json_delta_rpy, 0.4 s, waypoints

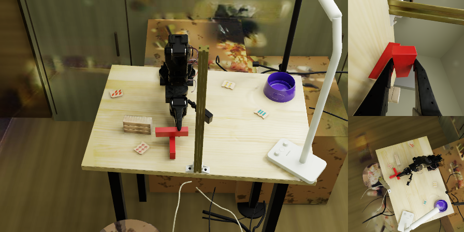R 233 11 46, 97 5 -23, 23 1 97, 27. Camera 1051 28 991, -67 -2 -74, -3 100 -1

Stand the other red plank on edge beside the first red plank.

{"arm": {"position": {"x": 0.0, "y": 0.9, "z": -1.2}, "rotation": {"roll": -0.2, "pitch": -0.3, "yaw": 0.5}, "grip": 0.36}}
